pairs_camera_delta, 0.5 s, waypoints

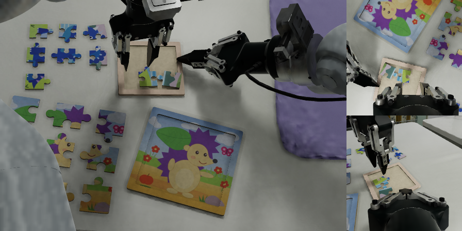R 13 -93 1048, -81 -4 59, 41 -75 52, 0. L -58 -82 1006, -12 52 84, -94 21 -26, 36. Camera 851, 11 -52 -85

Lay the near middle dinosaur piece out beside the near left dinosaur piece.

R: position x=+2 y=+1 z=+2 rotation rx=-0.3 ry=+0.3 rz=-0.1 | L: position x=+19 y=+2 z=+9 rotation rx=-0.5 ry=+2.8 rz=+3.6 grip=-1
